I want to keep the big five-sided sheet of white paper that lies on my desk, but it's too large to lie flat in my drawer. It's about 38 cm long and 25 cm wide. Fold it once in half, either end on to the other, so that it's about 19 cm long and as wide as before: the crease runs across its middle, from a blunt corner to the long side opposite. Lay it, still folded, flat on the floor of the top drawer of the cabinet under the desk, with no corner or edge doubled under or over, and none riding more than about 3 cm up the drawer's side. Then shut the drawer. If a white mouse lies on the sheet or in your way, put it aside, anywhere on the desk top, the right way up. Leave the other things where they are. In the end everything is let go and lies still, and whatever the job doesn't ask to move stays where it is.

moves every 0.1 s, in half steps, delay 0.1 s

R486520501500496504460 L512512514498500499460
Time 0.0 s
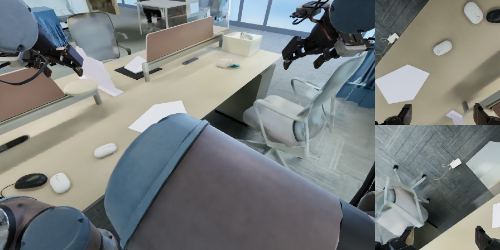C541 R583559383500588547400500499087 L406560380497588547400498497087

R473538502498494508460 L526526530496498500460
R439582505495486520460 L558554563491496499460
R411620507492480528490 L583580590485494498490
R389652510490474536462 L604600614483492497464
R374672508490472540477 L619614628480492498479
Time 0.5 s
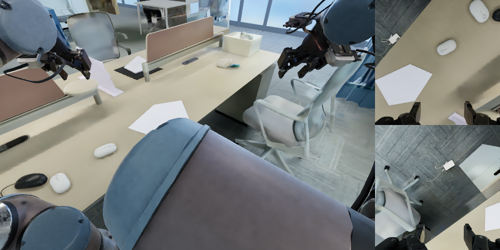C541 R577567384492589546400493494053 L411565386497590544400498496057

R367682508488470542490 L625620637479490496494
R362686508487470544490 L630624640479490496500
R360688507489470545500 L631624643479490496500
R359688508489468545500 L634626642479490496500
R360688507489468545500 L634626642479490496500
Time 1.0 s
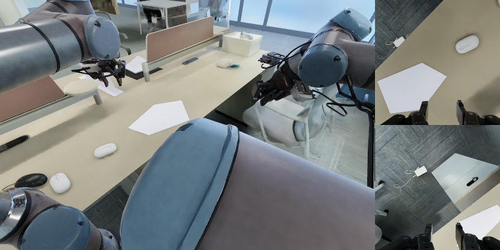C541 R559592386468587538405474482037 L428581405496594535400499491044

R359688505487468544500 L634626642479490496500
R359688505487468544500 L633626644479490496500
R359688505487468544500 L633626644479490496500
R360688504487470544500 L633628644479490496500
R358688503489470545500 L633628644479490496500
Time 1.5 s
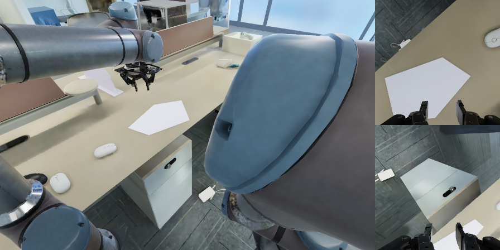C541 R539620387444578526418451469037 L447600426497597524401500486044

R358688503489470545500 L633628644477490495500
R358688503488468547500 L634628642477490495500
R361686502488468547500 L632628641477490495500
R361686502487466548500 L632628641479490496500
R371672504487470544500 L626626635477490495500
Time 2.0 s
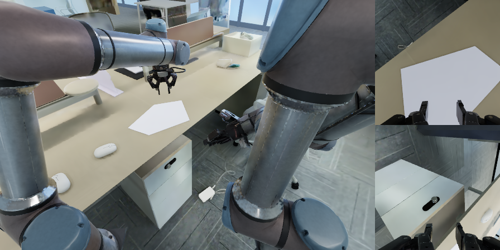C541 R518648389423564510438432461037 L467618448498599513402500481044

R380658505490472540500 L623624629477490495500
R384646507492480528500 L607626609481492496500
R382638510496488519500 L595628590488494497500
R385626512497494510500 L574628563492498498500
R388614514 L558626542
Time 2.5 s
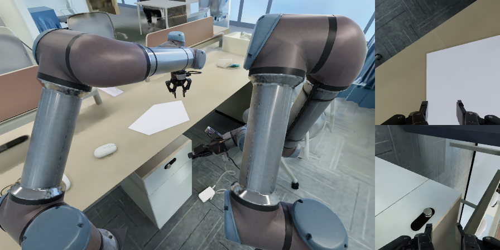C541 R497674390412546495460419458037 L486638468500600501403500476044

R409590511 L541606525
R428568508 L528584515
R453544504 L517556506
R470526503 L510534503
R485514502 L506520501
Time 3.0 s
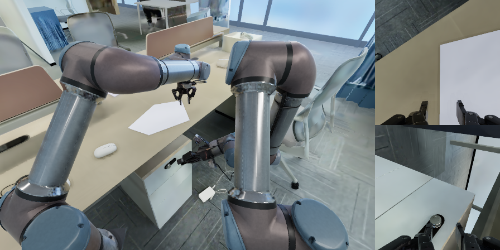C541 R484687392411545494461418458037 L492653472501600500403501476044

R492508502 L504512500
R496504502 L503508499
L503506499
L503504499
hold
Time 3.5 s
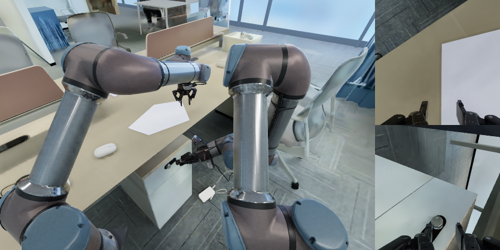C541 R483688392411545494461418458037 L493654473501600500403501476044

hold
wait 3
R491506499 L497502501
R482514499 L497506501
R462530501 L496516502
R445544502503498499500 L493524503
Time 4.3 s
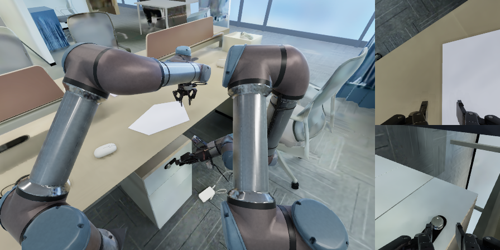C541 R482689392411545494461418458037 L493655473501600500403501476044

R441546501 L492530502501498503500
R441544501 L490530501
R449536499 L492526502
R457528497 L492522502
R469520497 L495514501
